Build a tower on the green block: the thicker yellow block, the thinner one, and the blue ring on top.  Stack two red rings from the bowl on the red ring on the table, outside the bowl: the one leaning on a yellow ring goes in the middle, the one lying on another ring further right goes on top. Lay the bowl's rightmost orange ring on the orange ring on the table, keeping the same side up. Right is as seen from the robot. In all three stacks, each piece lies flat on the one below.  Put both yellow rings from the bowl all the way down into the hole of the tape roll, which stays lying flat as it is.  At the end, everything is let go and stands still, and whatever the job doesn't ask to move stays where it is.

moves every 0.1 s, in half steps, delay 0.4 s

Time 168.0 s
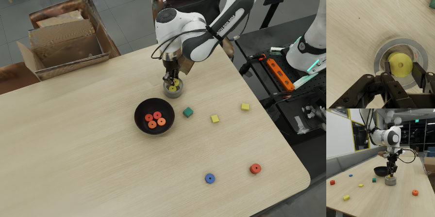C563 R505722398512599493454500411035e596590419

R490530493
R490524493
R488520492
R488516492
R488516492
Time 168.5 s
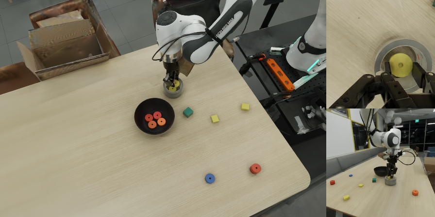C563 R506724399512599493454500411035e595591419

R488516492
R488516492
R490514493
R488510495
R489506498
R491500497
R496498499
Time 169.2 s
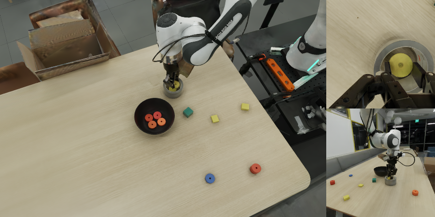C563 R506726398512599493454500411035e595592418

hold
hold
R504498501
R504498501
R504498501
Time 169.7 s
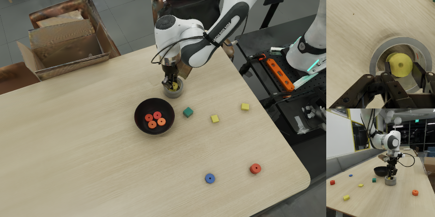C563 R504728398511599493454499411035e593594418

R504498501
R504498501
R504498501
R504498501
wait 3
R501498501500502500514
hold
hold
R501498501501500501496
R501500501501500501491
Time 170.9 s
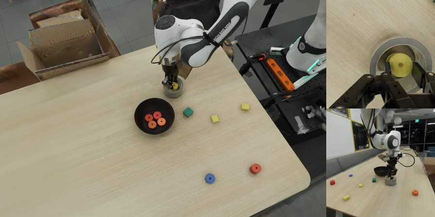C563 R504728398512599493454499411035e593594418

R503504503500500500490
R503504503
R503504503
hold
hold
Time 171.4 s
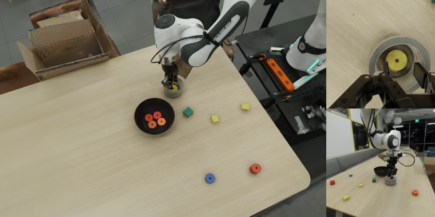C563 R504727397512599493454499411040e594594418

hold
hold
hold
hold
R497488500
